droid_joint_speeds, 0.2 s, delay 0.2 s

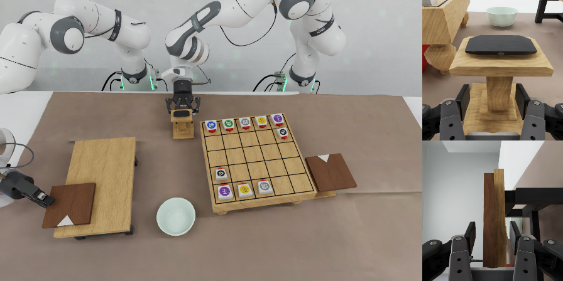R joints -34 50 6 -80 83 91 -39, 739 -497 122, 42 91 -1, 0 -1 -100, 45. L joints -56 31 -28 -112 91 102 -138, 359 -146 48, 92 8 -38, 8 -100 0, 57. Camera 1052 -54 873, -59 1 -81, 0 100 2

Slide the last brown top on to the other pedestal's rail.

[-0.01, 0.00, 0.00, -0.01, 0.01, 0.00, -0.03, 0.49, 0.01, 0.00, -0.02, -0.01, 0.01, -0.01, 0.00, 0.34]
